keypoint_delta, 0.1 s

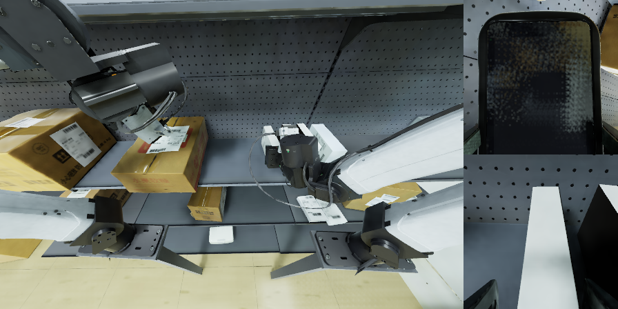R 153 321 361, -5 31 95, 100 -2 6, 57. L -258 124 318, -51 33 80, -71 36 -60, 71. Camera 417, -1 70 71, 100 2 0

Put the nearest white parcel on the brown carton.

R501507513495496500495497503 L500500500516492513485508487
